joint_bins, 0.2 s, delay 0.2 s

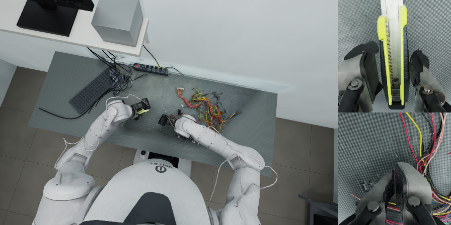R joints -36 -58 9 -105 -41 -3 77, 298 -36 56, 4 19 -98, 97 -23 0, 0. L joints 82 -55 -69 -113 55 -26 -84, 324 226 74, 15 -16 -98, -82 -57 -3, 31. Camera 253 0 900, 14 3 -99, 20 -98 0

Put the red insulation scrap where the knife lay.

134 108 118 138 129 141 128 0 84 130 160 164 135 86 157 0
